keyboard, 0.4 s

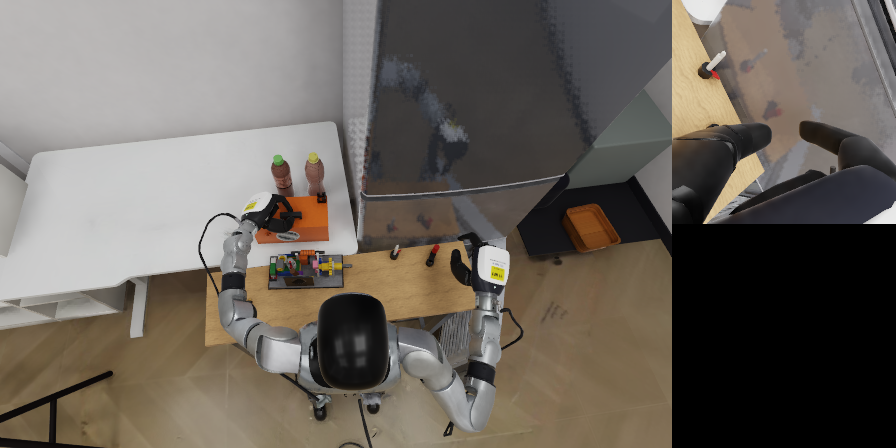R 326 900 404, -40 52 76, 33 -69 65, 25, tips -19 103 186, -19 141 195, -18 101 111, -37 101 107, -57 105 101. L -147 991 554, 77 61 19, -14 -13 98, 15, tips 9 104 188, 11 136 192, 12 102 112, 31 108 109, 50 113 101. Camera 1120, -1 89 46, 100 1 0

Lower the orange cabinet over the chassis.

R> z3 L> a4 r27 s1 x15
